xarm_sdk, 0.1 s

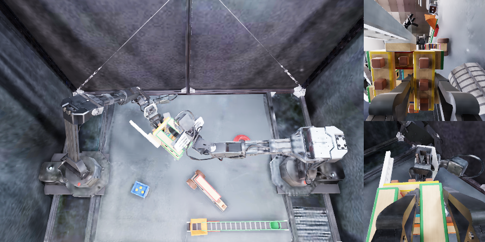R 159 72 239, 63 69 -36, 75 -66 4, 31. L 161 120 141, -81 -58 -13, 11 7 -99, 31. Camera -188 18 1056, 40 2 -92, 0 -100 -2
right.set_servo_cartesian([158.8, 71.8, 239.2, 173.6, -68.8, 54.6])
right.set_gripper_position(438)
left.set_servo_cartesian([161.2, 119.9, 140.9, -97.4, 0.7, 125.6])
left.set_gripper_position(438)

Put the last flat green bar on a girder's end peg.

right.set_servo_cartesian([161.5, 73.8, 241.2, 173.7, -69.0, 54.2])
right.set_gripper_position(0)
left.set_servo_cartesian([161.3, 120.1, 141.1, -97.4, 0.6, 125.6])
left.set_gripper_position(0)
